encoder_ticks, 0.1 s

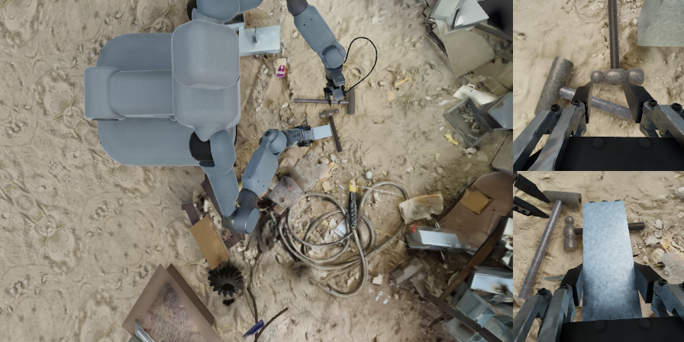R joints -45 39 -44 106 70 -10 46, 388 -156 130, 61 11 -79, 20 -98 1, 54. L joints 12 -64 63 -60 -40 14 27, 499 -17 87, 15 -57 -81, -97 -26 1, 37. Camera 162 -244 2022, -2 -4 -100, 100 -2 -2
1541,2497,1543,3258,2846,1934,2569,54,2184,1320,2764,1361,1597,2209,2350,37

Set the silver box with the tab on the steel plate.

1566,2425,1579,3400,2900,1882,2617,38,2184,1320,2764,1361,1597,2209,2350,38
